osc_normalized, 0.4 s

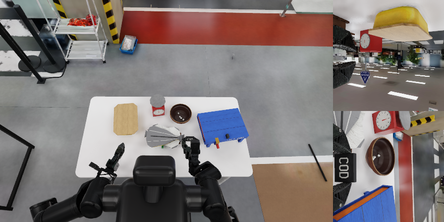R 398 -211 163, 86 -2 -51, -2 -100 1, 52. L 355 218 145, 93 -37 0, 0 0 100, 20. Camera -88 -32 1374, 49 -2 -87, 0 -100 2

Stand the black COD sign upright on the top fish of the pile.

[0.056, 0.278, -0.027, -0.002, 0.001, 0.002, 0.24, 0.000, 0.000, 0.000, 0.000, 0.000, 0.000, 0.56]
